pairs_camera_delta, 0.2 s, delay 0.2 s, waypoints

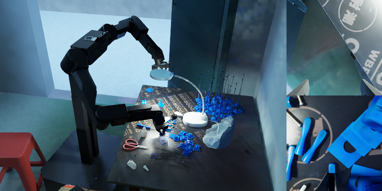R 115 221 1784, 24 77 60, 25 55 -80, 6. L 133 -150 2223, 19 90 39, -71 40 -58, 60. Camera 1204, 0 -83 -56

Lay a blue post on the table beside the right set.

R: position x=-7 y=-29 z=-5 rotation rx=+0.2 ry=+0.8 rz=-0.9 grip=-6 | L: position x=+0 y=+0 z=+0 grip=+1
